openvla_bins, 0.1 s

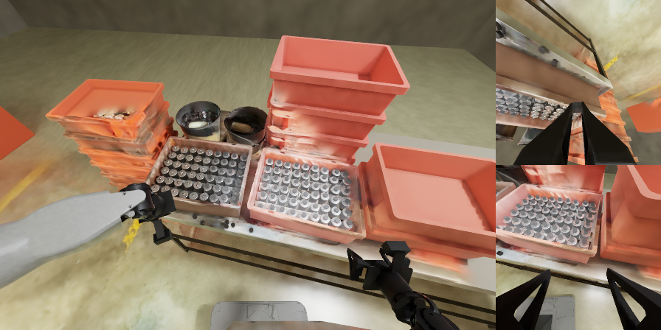R 335 249 535, 2 -28 96, 100 2 -2, 89. L -278 146 628, -13 30 94, -93 30 -23, 14. Base. Camera 743, 0 -60 -80

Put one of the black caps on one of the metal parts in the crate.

128 128 128 128 128 128 253 127 123 132 130 118 117 23 128 128 128
